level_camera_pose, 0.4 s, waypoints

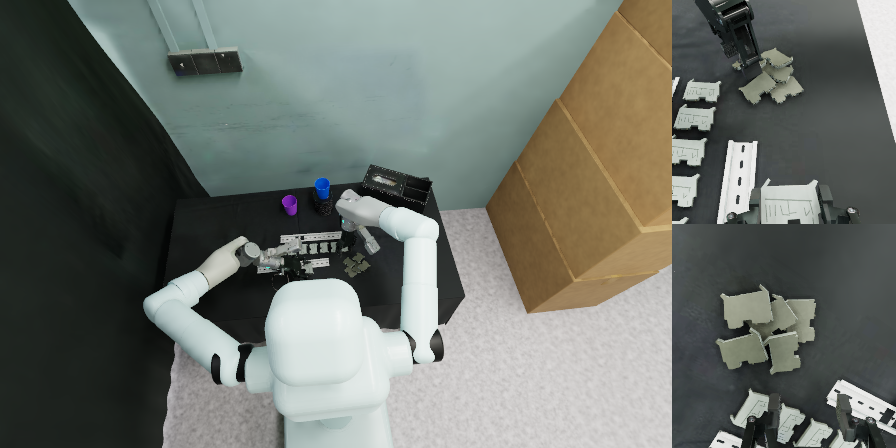R 7 1247 635, -12 96 -24, -76 -25 -60, 46. L -139 1258 565, 75 65 8, 16 -6 -99, 47. Camera 1336, -2 85 52, 100 2 0
R502812409488596476424475440046 L465815391575565508516494401047

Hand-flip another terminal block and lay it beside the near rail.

R502815409503598483428490432046 L466817391565576507513498401035
